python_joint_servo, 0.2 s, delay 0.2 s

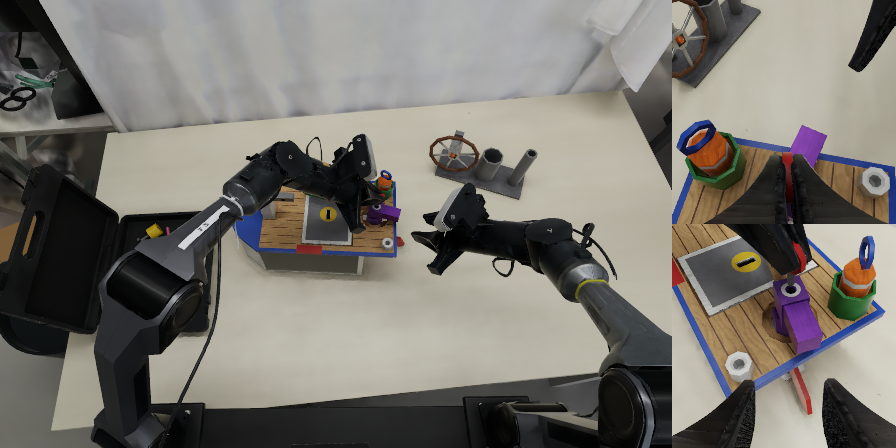R joints -7 85 -42 69 43 -105, 325 -173 186, 45 62 -64, 80 -59 0, 35. L joints -30 122 -100 -50 49 77, 386 -88 195, 11 -72 -68, -99 -14 0, 4. Camera 0 -11 866, 45 0 -90, -3 -100 -1
right.servo_j([-0.116, 1.482, -0.737, 1.198, 0.748, -1.825])
right.gripper.move(0.035)
left.servo_j([-0.530, 2.124, -1.737, -0.868, 0.854, 1.347])
left.gripper.move(0.004)

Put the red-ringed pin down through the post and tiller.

right.gripper.move(0.036)
left.servo_j([-0.528, 2.130, -1.725, -0.877, 0.843, 1.357])
left.gripper.move(0.000)
